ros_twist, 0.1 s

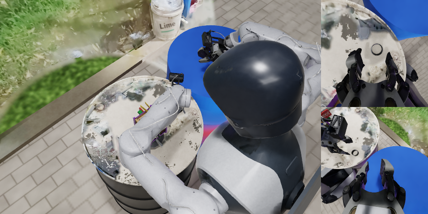R 459 -370 194, 56 56 -61, 70 -71 -1, 33. L 426 -181 67, 32 -40 -86, -78 -63 0, 64. Camera -13 398 1192, 36 -37 -86, -72 -70 0

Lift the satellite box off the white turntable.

right_twist: {linear: {x: -0.053, y: 0.273, z: -0.037}, angular: {x: 0.13, y: 0.01, z: 0.66}}
right_gripper: {position: 0.034}
left_twist: {linear: {x: 0.162, y: 0.050, z: 0.254}, angular: {x: -0.15, y: -0.05, z: -0.24}}
left_gripper: {position: 0.065}
